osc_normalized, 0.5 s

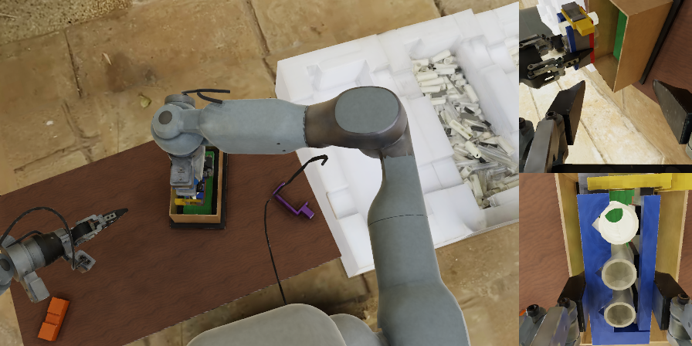R 480 35 303, 0 1 -100, 31 95 1, 41. L 430 223 346, 29 -83 -48, 9 52 -85, 58. Camera 98 -5 1447, 29 -9 -95, -29 -96 0

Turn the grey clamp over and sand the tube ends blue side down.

[-0.004, 0.006, -0.009, -0.002, -0.004, 0.004, 1.00, -0.004, 0.019, 0.000, 0.000, 0.000, 0.000, -0.14]
